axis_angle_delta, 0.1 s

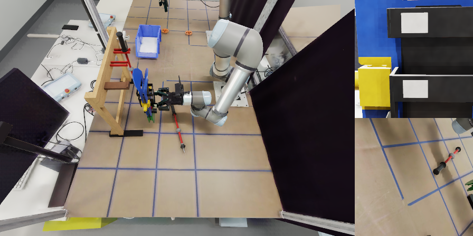R 548 -123 370, -18 79 -59, 38 61 70, 87. L 579 639 286, 100 6 0, 6 -100 -1, 67. Camera 453 1085 914, -2 -47 -88, -100 -1 3

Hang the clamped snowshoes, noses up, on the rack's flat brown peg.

right position: 0.0 0.0 0.0; rotation: -0.53 -0.77 -0.36 0.1; gripper: 8.7
left position: 2.2 0.0 -0.1; rotation: -0.02 -0.63 -0.78 0.1; gripper: 2.7
